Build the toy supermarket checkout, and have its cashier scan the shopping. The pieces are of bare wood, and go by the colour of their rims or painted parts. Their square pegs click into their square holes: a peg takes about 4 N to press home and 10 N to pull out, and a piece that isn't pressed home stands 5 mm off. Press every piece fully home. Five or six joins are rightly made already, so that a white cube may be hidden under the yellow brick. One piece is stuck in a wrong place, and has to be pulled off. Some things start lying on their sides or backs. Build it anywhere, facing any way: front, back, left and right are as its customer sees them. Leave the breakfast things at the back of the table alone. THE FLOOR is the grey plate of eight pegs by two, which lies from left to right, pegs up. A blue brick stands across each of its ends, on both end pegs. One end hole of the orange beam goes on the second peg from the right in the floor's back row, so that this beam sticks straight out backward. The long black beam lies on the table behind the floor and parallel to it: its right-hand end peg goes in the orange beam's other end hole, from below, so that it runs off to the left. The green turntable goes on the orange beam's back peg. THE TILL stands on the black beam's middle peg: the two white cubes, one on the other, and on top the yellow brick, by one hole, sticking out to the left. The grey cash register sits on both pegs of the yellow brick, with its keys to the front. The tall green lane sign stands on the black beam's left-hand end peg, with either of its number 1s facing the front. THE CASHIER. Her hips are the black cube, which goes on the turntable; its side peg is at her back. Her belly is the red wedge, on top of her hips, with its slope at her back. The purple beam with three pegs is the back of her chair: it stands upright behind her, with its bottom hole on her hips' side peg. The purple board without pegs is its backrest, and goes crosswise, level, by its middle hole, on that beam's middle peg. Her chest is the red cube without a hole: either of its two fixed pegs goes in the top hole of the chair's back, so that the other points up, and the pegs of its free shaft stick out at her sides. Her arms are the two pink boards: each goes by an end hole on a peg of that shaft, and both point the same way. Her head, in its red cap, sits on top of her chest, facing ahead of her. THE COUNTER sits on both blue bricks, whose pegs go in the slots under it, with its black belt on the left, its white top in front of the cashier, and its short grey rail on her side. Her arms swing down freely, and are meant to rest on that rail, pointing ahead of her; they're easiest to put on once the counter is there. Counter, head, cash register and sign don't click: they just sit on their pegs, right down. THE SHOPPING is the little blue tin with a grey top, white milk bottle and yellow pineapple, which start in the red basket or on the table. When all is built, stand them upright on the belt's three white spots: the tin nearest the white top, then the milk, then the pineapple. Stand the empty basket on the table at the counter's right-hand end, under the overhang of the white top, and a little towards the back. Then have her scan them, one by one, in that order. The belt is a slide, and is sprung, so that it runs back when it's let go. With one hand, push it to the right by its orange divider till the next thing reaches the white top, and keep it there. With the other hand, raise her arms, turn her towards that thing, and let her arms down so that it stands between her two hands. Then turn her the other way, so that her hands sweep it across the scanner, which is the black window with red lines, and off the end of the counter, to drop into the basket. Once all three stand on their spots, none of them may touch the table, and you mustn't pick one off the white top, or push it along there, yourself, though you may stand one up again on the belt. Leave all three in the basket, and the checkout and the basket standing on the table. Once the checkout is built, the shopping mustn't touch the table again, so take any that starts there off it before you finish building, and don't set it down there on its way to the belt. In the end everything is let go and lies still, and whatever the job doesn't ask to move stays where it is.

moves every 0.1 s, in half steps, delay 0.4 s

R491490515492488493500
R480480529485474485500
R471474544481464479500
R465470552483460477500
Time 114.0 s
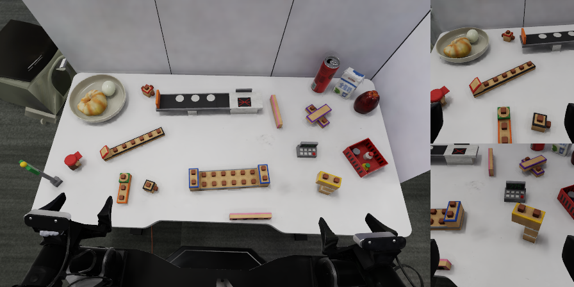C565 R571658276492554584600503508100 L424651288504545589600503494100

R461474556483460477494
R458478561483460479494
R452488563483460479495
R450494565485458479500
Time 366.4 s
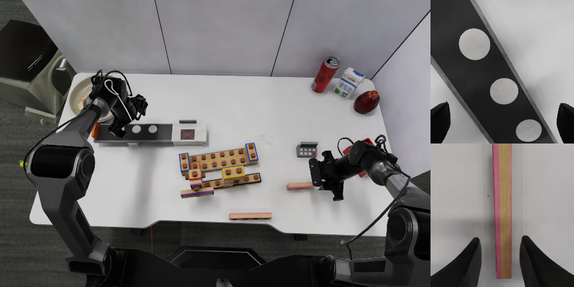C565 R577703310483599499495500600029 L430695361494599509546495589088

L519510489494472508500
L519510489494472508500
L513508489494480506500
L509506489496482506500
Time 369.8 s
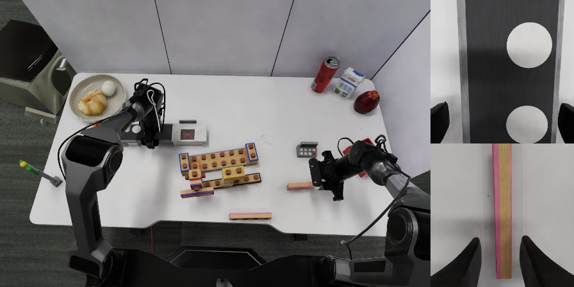C565 R577703310483599499495500600029 L442707357480598498498502600089

L494506508
L494506508504500500460
L494506508504500500460
L494506506504498500460
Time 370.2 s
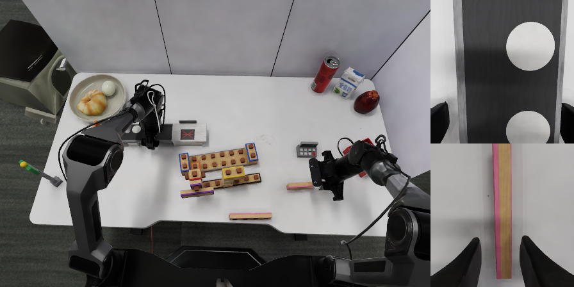C565 R577703310483599499495500600029 L442709358480598498499502600089

L496504502502498500460
L496504502502500500460
L496504502502500500460
L496504502
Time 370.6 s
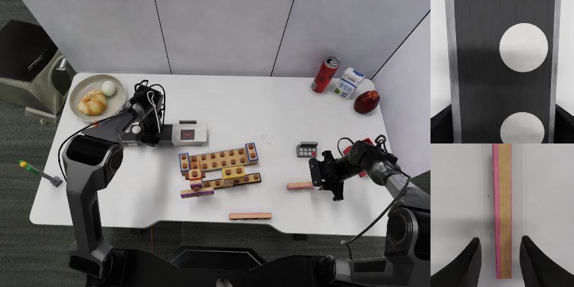C565 R577703310484599499495500600029 L442709358480598499499501600070

L496504502
L496504502
L496504502
L496504502
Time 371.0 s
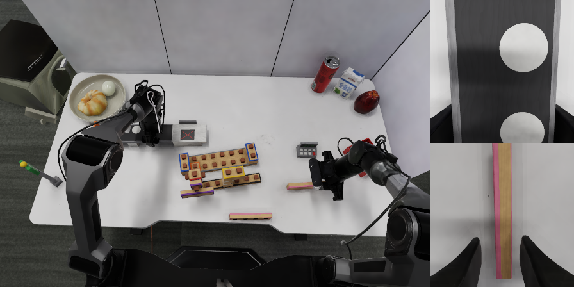C565 R577703310484599499495500600029 L442709358480598499499500600070

L496504502
L496504502
L496504502
L496504502
L496504502
L496504502
L496504502
L496504502
L496480502
L498456502
L503414512512502495490
L514374525524504493490
L526338530535512490490
L534322532539516488490
L539320522539524488490
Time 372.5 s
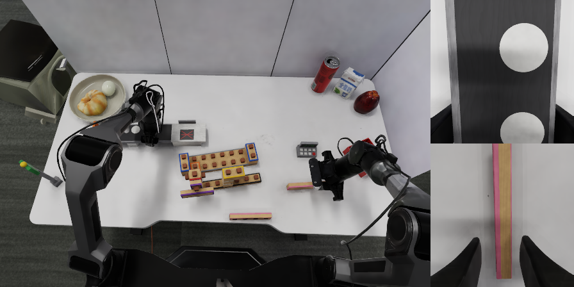C565 R577703310484599499495500600029 L441709358480598500498500600070

L547322513539530488490
L552330503535538490490
L556338499534542492490
L558350490532546494490
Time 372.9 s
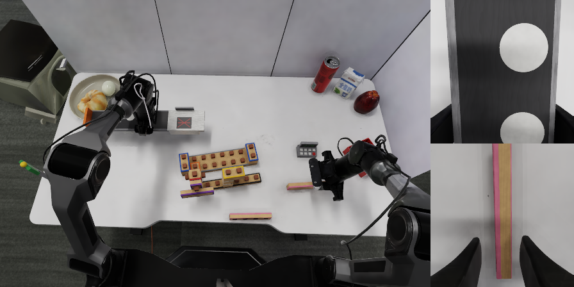C565 R577703310484599499495500600029 L441690363484598515503485599070

L559358486530546496490
L559366482530548498490
L559372480528548498490
L557380479528550500490
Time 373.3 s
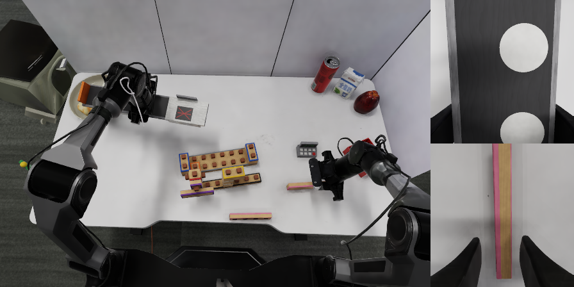C565 R577703310484599499495500600029 L446669364491594533521470593070

L557384477528550500490
L559390474526550502490
L559392474526550502490
L558398472526550504490
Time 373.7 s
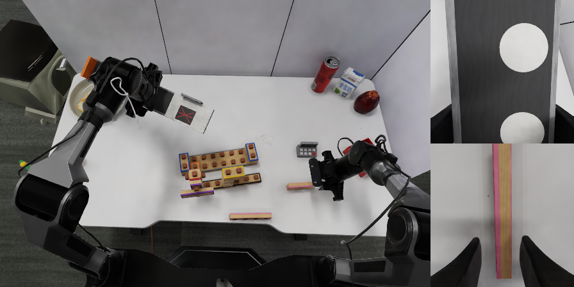C565 R577703310484599499495500600029 L452655363499590544544461581070

L556402471526550504490
L556406471526550506490
L556408471524550507490
L556412469524550507490
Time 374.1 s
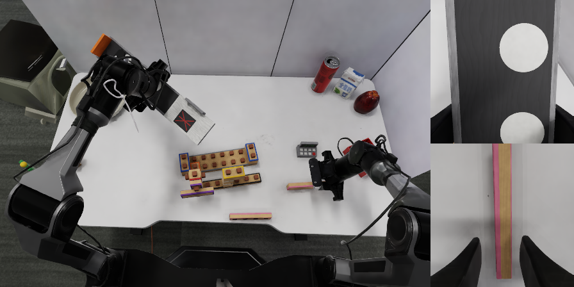C565 R577703310484599499495500600029 L459646360507586550565458563070

L554414467524550507490
L556418467524550507490
L556422467524550507490
L556426467524550507490
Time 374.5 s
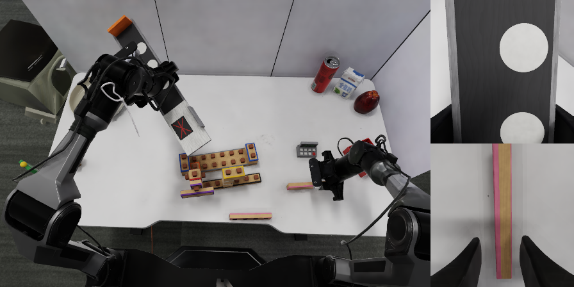C565 R577703310484599499495500600029 L465639358514583554582460541070

L556430467524550507490
L556432467524550507490
L558432468524550507490
L558434468524550507490
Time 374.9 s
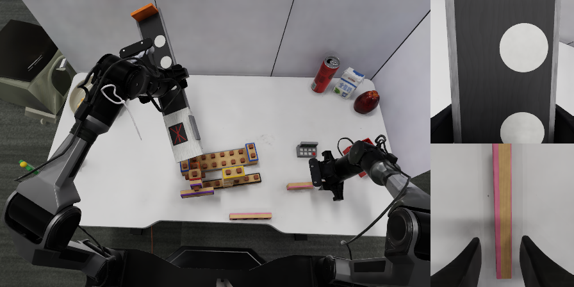C565 R577703310484599499495500600029 L471636355521581554593466515070

L558440468524550507490
L560450470522550507490
L560456470521550509490
L562460472521550509490
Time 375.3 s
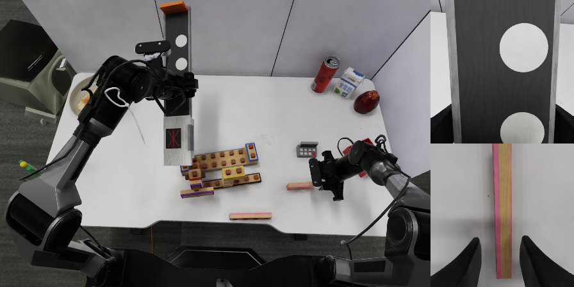C565 R577703310484599499495500600029 L478634352527580553596476489070

L563464474520550507490
L564470472518550507490
L565474474518550507490
L567480474516550507490
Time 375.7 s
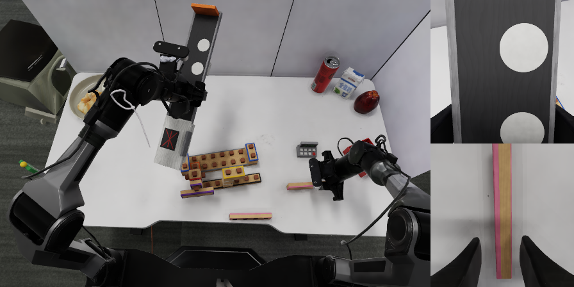C565 R577703310484599499495500600029 L484634349532580550592487463070

L567484474516550507490
L569492474514550507490
L569498474514550507490
L567508474510548507490
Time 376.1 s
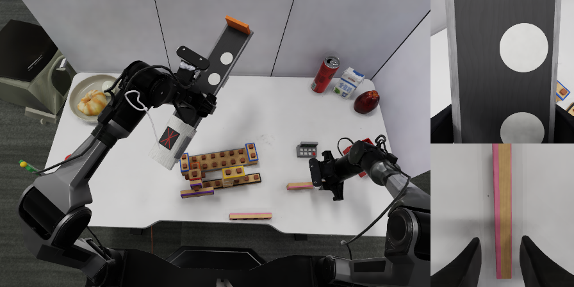C565 R577703310484599499495500600029 L490639346535583544580498440070

L566518472508548507490
L553500477508534502490
L549506475506532502490
L547516475502530502490
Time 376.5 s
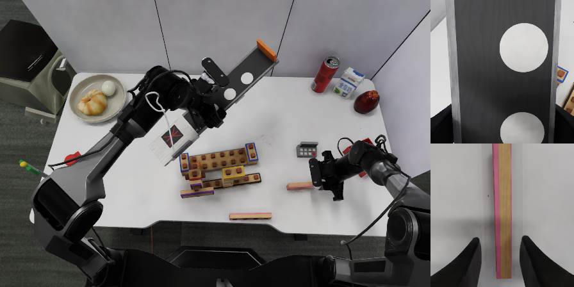C565 R577703310484599499495500600029 L497646344536586537564507424070

L547518475500530502490
L544528473498528504490
L542534471496526504490
L540538471494526504490
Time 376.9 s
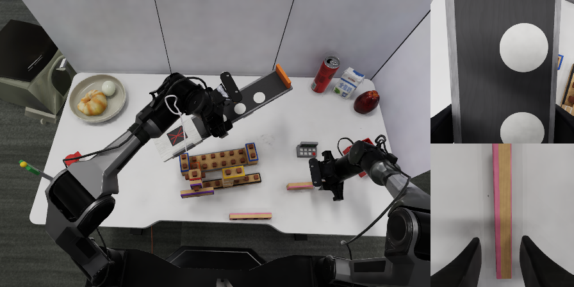C565 R577703310484599499495500600029 L502656342534589529545512411070

L537514476498520500490
L531516476496516498490
L528524474494516500490
L528532474492516502490
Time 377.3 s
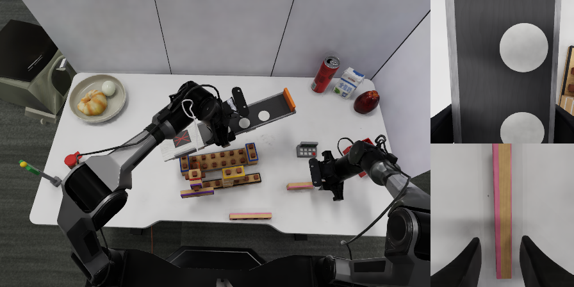C565 R577703310484599499495500600029 L505669340529594520532511406070

L528520474494514500490
L524512474494510498490
L523502477496506496490
L523498479496506496490
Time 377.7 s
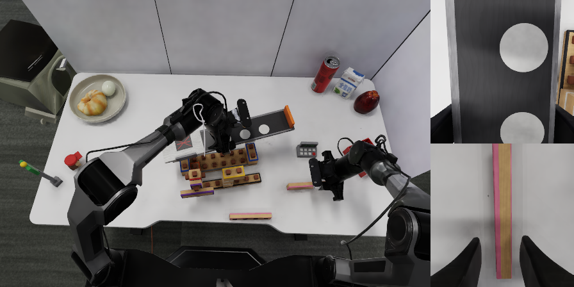C565 R577703310484599499495500600029 L506677338525596514525508403070

L525496480496506496490
L525492480496506494490
L525486480498506494490
L525482482498504494490
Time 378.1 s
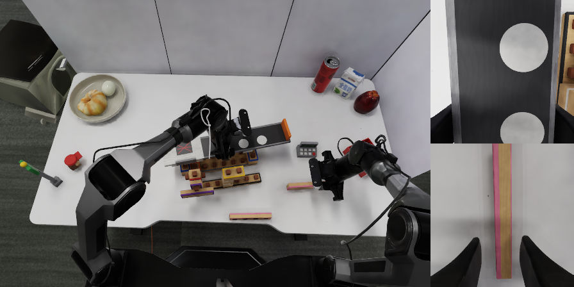C565 R577703310484599499495500600029 L505688336519598507520503402070

L525480484500504494490
L525480484500504494490
L525480482500504494490
L525476484500504492490
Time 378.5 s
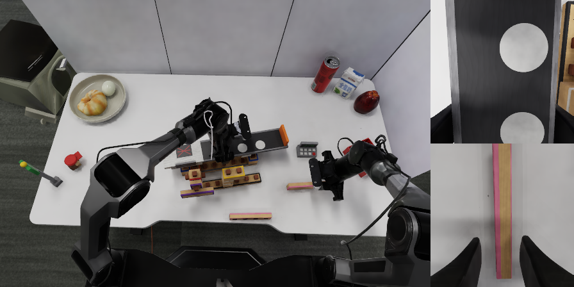C565 R577703310484599499495500600029 L504693335516599504520501402070

L525472486500504492490
L525468488502504492490
L525466488501504490490
L525464488501504490490
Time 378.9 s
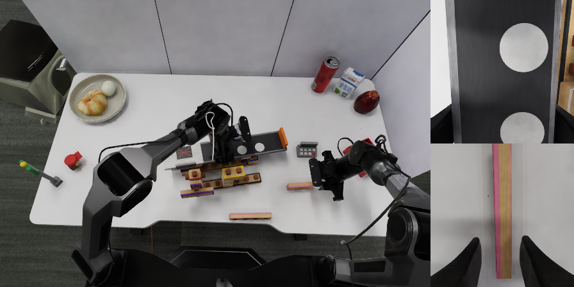C565 R577703310484599499495500600029 L504695334515599502519499402070

L525466488501504490490
L523468489502504492490
L519470491502502494490
L510476497
L508482500
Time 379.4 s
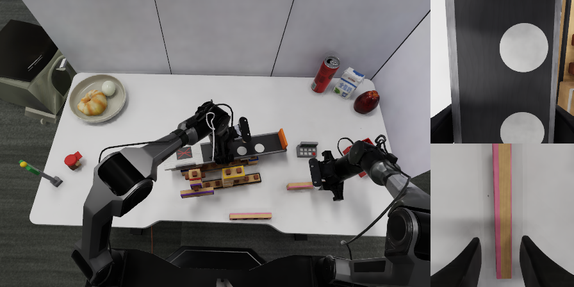C565 R577703310484599499495500600029 L505695334515599502519499402070

L502492500
L496502500
L494506500
L494504500
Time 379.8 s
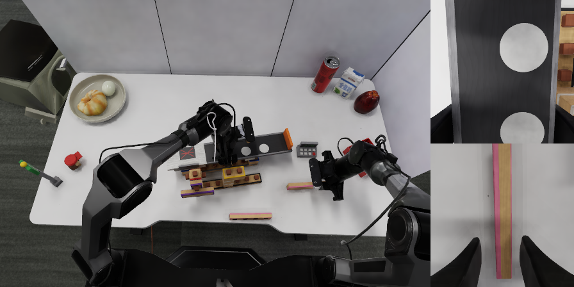C565 R577703310484599499495500600029 L508692332518598502517499401070

L496504500
L496504500
L496504502
L496504502
L496504502
L498504502
L498502502
L504504504
L512504505502500500490
L516506507
L518504507
L518502503504502500490
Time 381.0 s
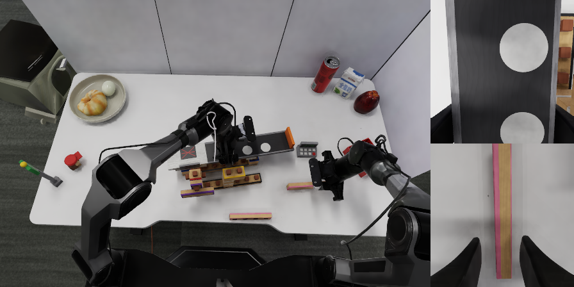C565 R577703310484599499495500600029 L508691332519598502517499402070

L514506499
L510512497
L508510498
L506508500
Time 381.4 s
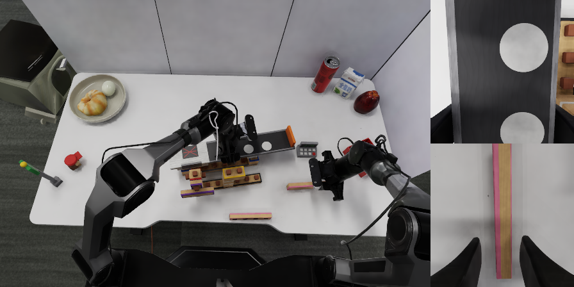C565 R577703310484599499495500600029 L509692334519598503518499402070

L506506500
L506506500
L506506500
L506506500
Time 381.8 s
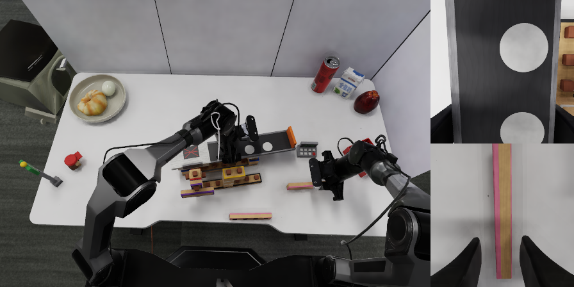C565 R577703310484599499495500600029 L510693333518598503518500402070

L506504500
L506502498
hold
hold
hold
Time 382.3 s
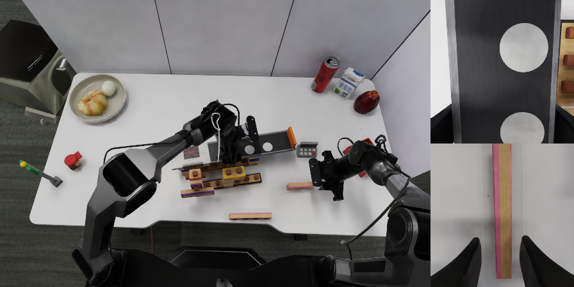C565 R577703310484599499495500600029 L510693334518598504518500402070

hold
hold
L500500502
L502500502
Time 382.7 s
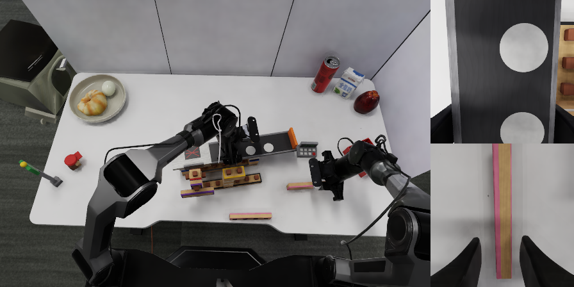C565 R577703310484599499495500600029 L511694333519598504517501401070

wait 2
L502500502
L502504500
L502506500500502500490
L500508500
L500510500
L498512498
L498512498
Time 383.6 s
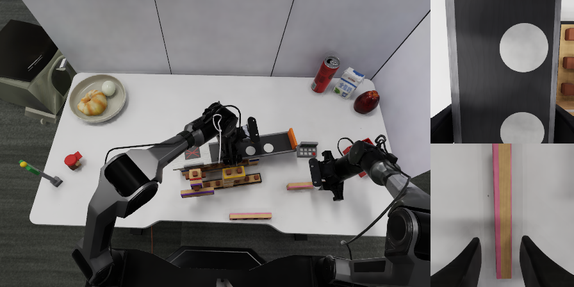C565 R577703310484599499495500600029 L511694333518598504517501401070

L498510496
L496508498
L496508498
L496508498
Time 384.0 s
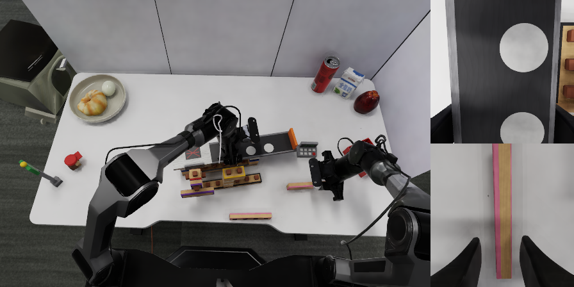C565 R577703310484599499495500600029 L511695334519598504517501401070

L496508498
L496508498
L496508498
L496506498
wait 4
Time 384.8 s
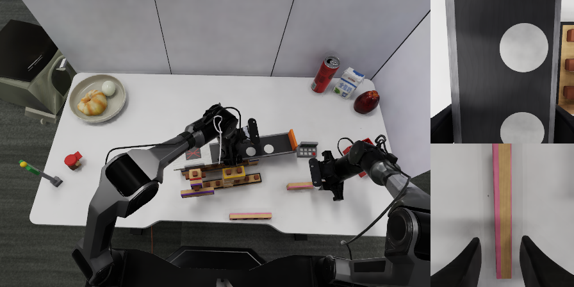C565 R577703310484599499495500600029 L511696333519598504516501401070

L496504500498500502490
L494512502
L496516500498498502490
L496520500
L494518498
L494516498
L494516498
L494516498
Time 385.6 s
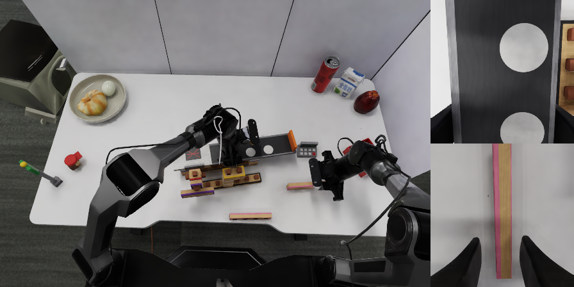C565 R577703310484599499495500600029 L511697333518598504516501401070

L494516498
L496510500
L498502502
L500496504500500500490
L500496504
L500496506
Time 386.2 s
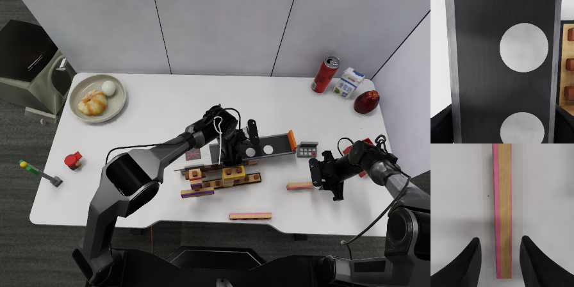C565 R577703310484599499495500600029 L511697333519598504516501401070

L500496504
L500498504
L500498504
L500496504
L500498504
L500498504
L502498502
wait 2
L500498502502500500514
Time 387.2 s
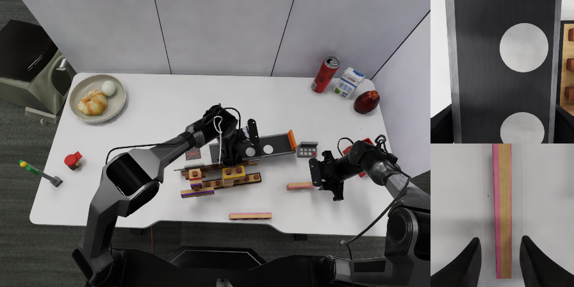C565 R577703310484599499495500600029 L511697334519598504516501401070

L500498502502500500510
L500498500502500500507
hold
hold
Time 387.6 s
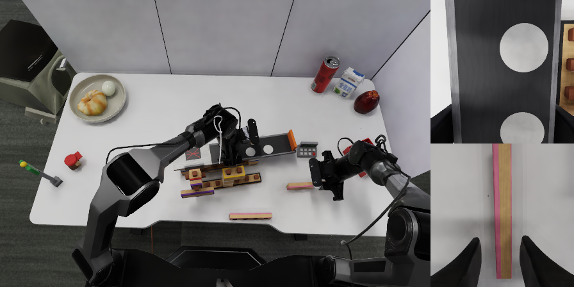C565 R577703310484599499495500600029 L511697334518598504516501401071

L504500496
L502486496
L498474496
L494450494
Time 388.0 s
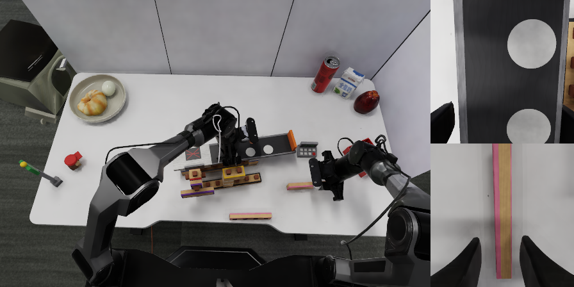C565 R577703310484599499495500600029 L510697334518598504517501401080

L490430493
L506418500506500494492
L524416507511500487492
L537422510513500483500
L546422503515502481493
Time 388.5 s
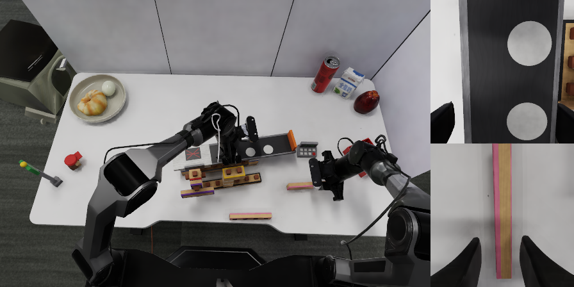C565 R577703310484599499495500600029 L510693334519598505517502401080

L548422497515502481493
L548422495515504481500
L555432479513504481493
L560442462511504481493
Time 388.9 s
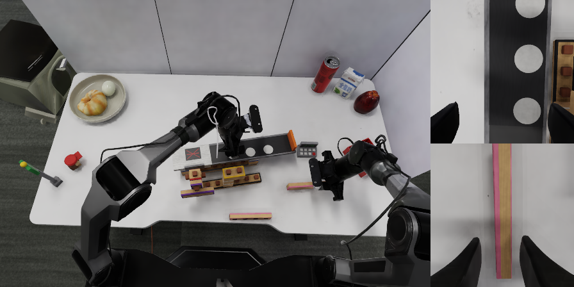C565 R577703310484599499495500600029 L514680336525596511518507402070

L557454456509504481500
L551482445503506488493
L540510437500506494493
L532530432496506500500
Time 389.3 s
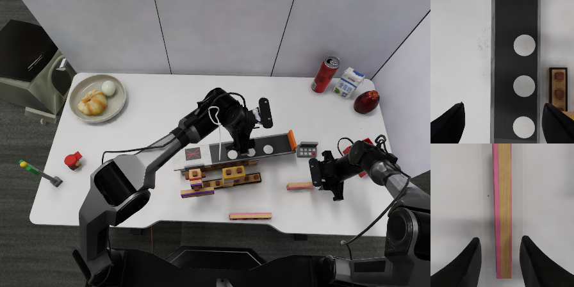C565 R577703310484599499495500600029 L521669335535592517517512402061

L522546433494506504492
L514550433492504506493
L510550437492504506500
L504552438492504506493
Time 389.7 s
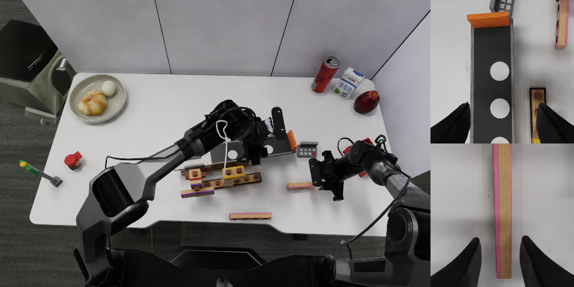C565 R577703310484599499495500600029 L529667326540590518515513402053

L498554436493504508493
L494554438493504508500
L490554438493504510500
L488554437493504510500
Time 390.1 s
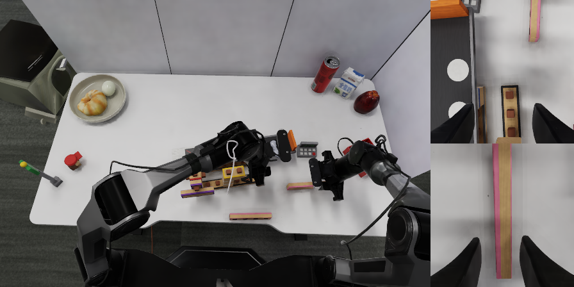C565 R577703310484599499495500600029 L531676315536592512511509401044

L486552439493504510500
L482550441495504510500
L481546447494504508500
L485536455496504506500
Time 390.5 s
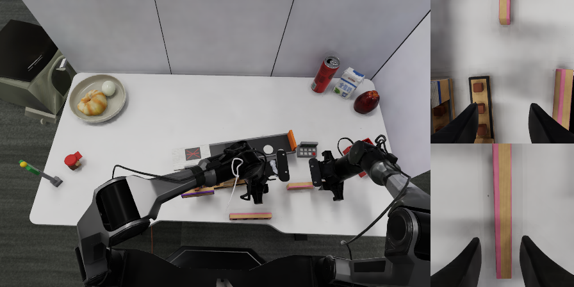C565 R577703310484599499495500600029 L529686305530595507509504400040

L488528461496504504500
L492520466498504504500
L492516468
L494512472498502502500
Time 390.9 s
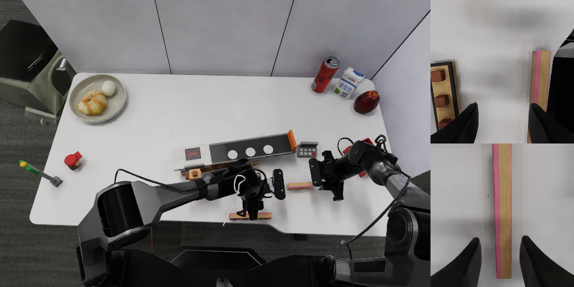C565 R577703310484599499495500600029 L525695296523597503507501400040

L495512476
L495510480
L495510482500502502500
L497508482
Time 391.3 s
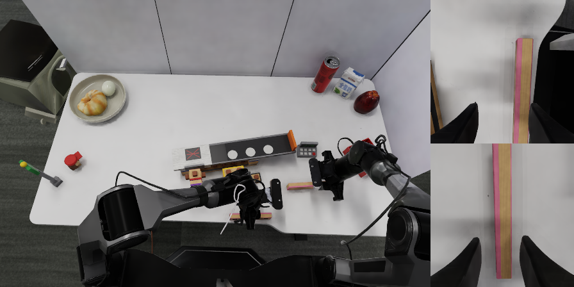C565 R577703310484599499495500600029 L523698290521598501505500400040

L497508482
L497506486
L497504490
L500500494
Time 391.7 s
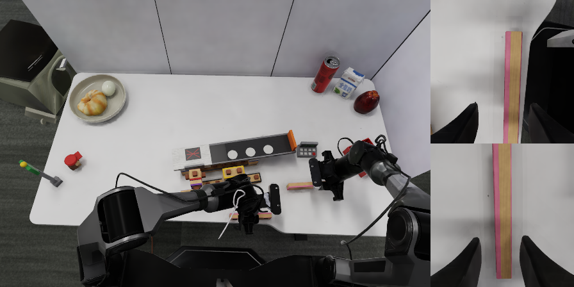C565 R577703310484599499495500600029 L522700288520598500505499400040

L500500496
L502500496
L500500496
L500498496
